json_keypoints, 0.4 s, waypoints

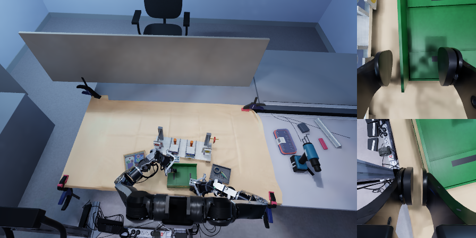R 175 -74 54, 15 60 -79, 97 -24 1, 9. L 305 33 56, 3 -61 -79, -100 -3 -1, 59. Camera -143 1 1255, 55 2 -83, 5 -100 1
{"right": {"points": [156.6, -145.6, 148.8, 160.7, -70.5, 54.2, 188.7, -77.3, 54.4]}, "left": {"points": [301.2, 106.3, 150.8, 265.1, 31.4, 55.7, 344.1, 33.7, 56.7]}}

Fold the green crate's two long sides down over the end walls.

{"right": {"points": [192.2, -145.1, 134.9, 195.2, -68.9, 41.3, 222.1, -75.0, 41.3]}, "left": {"points": [270.4, 102.8, 133.4, 232.4, 27.3, 39.3, 312.3, 29.6, 39.2]}}
